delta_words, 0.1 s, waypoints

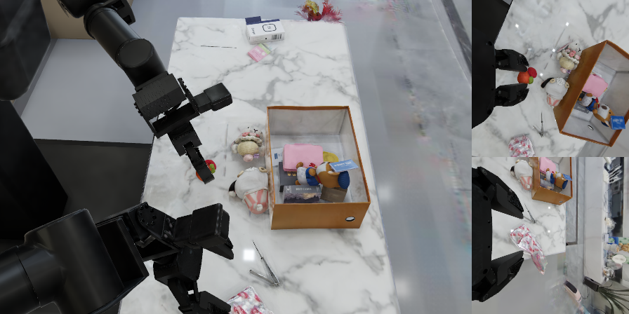R -4 723 269, 62 78 -3, -5 0 -100, 82. L -76 822 577, 28 96 -2, 40 -14 -90, 29. Camera 911, 0 80 60, 100 0 0

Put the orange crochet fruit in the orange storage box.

R right 0 tipaway 0 open 1 L left 3 up 11 away 1 tipaway 0 close 10
